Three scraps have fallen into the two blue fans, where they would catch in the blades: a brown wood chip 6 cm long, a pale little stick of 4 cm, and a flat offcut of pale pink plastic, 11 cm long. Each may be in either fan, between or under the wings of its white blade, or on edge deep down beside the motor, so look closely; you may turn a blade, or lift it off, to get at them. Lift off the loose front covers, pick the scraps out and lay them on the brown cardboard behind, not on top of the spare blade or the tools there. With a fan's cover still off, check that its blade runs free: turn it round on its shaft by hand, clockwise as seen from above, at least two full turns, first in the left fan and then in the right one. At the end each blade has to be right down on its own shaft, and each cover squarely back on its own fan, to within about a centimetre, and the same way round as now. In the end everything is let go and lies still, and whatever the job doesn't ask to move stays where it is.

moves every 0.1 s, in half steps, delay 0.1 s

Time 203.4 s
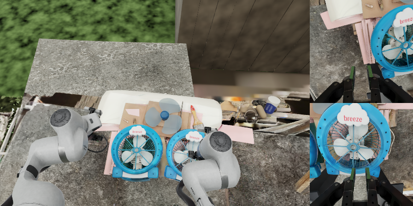C560 R557735305502600509599499490022e571635187 L428734329503599514597500476026e439629209

R501488486499490503500
R496498489496490502500
R496502489496492502500
R496502489496492502500
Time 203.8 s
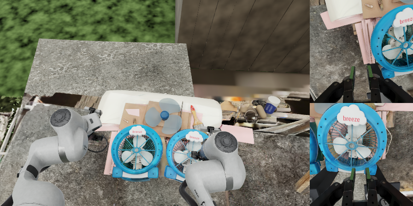C560 R558734304502600509600499492022e572637183 L428734329503599514597500476026e439629209

R495502491498494501500
R494500494
R495500496
hold
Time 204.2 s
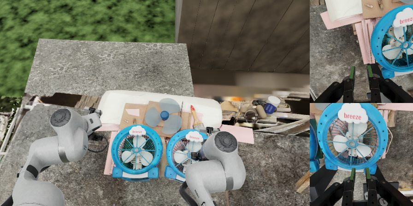C560 R557734304501600509600499494022e572637183 L428734329503599514597500476026e439629209

hold
hold
hold
hold
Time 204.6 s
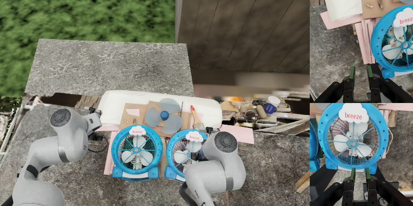C560 R557733303501600509600499494022e573637183 L428734329503599514597500476026e439629209

hold
hold
hold
hold
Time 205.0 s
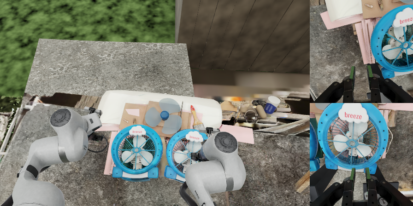C560 R557734303501600509600499494022e573637183 L428734329503599514597500476026e439629209

hold
hold
hold
hold
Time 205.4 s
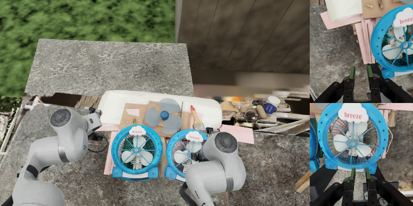C560 R557734303501600509600499494022e573637183 L428734329503599514597500476026e439629209

done
